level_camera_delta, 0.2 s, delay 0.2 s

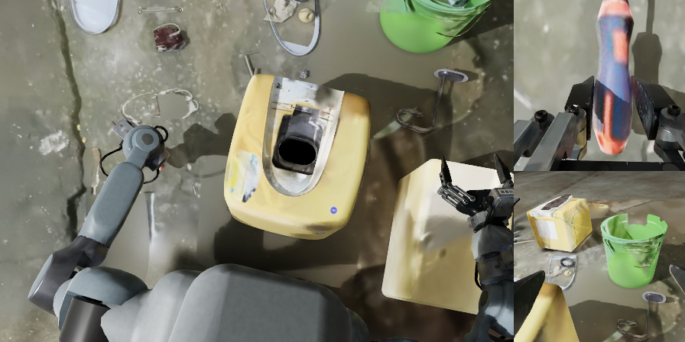R 410 918 228, -5 26 96, 100 3 5, 101. L -313 1380 342, -17 97 16, 67 0 74, 31. Camera 1443, 0 98 21, 100 0 0

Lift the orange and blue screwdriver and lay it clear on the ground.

L442500494500499500469
